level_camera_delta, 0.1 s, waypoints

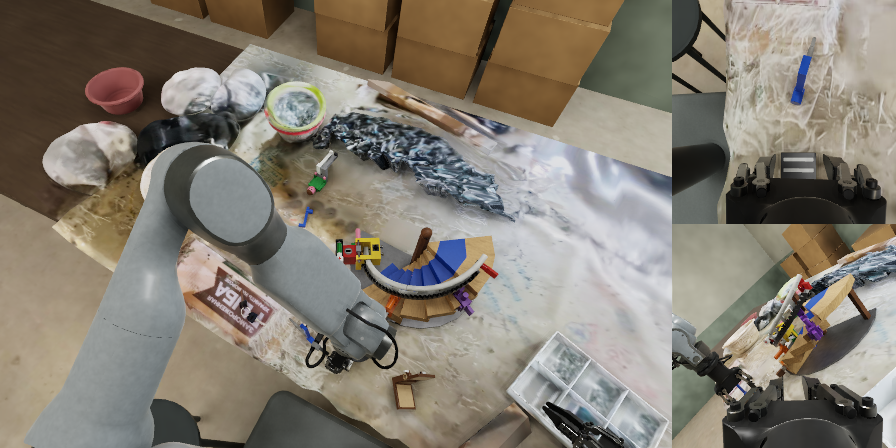R 384 782 96, -64 24 73, 68 62 39, 23. L 4 934 231, -16 98 9, 48 0 88, 56. Camera 949, 0 85 53, 100 0 0

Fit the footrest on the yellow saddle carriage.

R500500500500500501501 L500501499499499499501
